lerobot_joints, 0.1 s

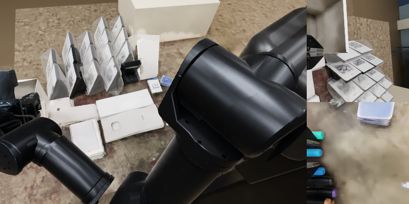R joints 5 -23 43 -96 -104 -6 -76, 246 -109 17, 0 0 -100, -81 -59 0, 28. L joints 5 24 24 -100 -6 33 -62, 461 418 241, 70 -42 -58, -52 -86 0, 3. Camera -13 407 820, 34 -44 -83, -64 -76 14
{"right_j1.pos": 4.7, "right_j2.pos": -22.5, "right_j3.pos": 43.1, "right_j4.pos": -95.5, "right_j5.pos": -103.9, "right_j6.pos": -6.5, "right_j7.pos": -75.7, "right_grip.pos": 27, "left_j1.pos": 5.0, "left_j2.pos": 24.3, "left_j3.pos": 23.8, "left_j4.pos": -99.7, "left_j5.pos": -6.2, "left_j6.pos": 33.5, "left_j7.pos": -61.7, "left_grip.pos": 2}

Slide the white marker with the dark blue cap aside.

{"right_j1.pos": 6.5, "right_j2.pos": -19.9, "right_j3.pos": 45.4, "right_j4.pos": -96.2, "right_j5.pos": -100.6, "right_j6.pos": -9.4, "right_j7.pos": -76.5, "right_grip.pos": 26, "left_j1.pos": 9.6, "left_j2.pos": 22.7, "left_j3.pos": 25.5, "left_j4.pos": -104.9, "left_j5.pos": -5.9, "left_j6.pos": 33.6, "left_j7.pos": -62.0, "left_grip.pos": 0}
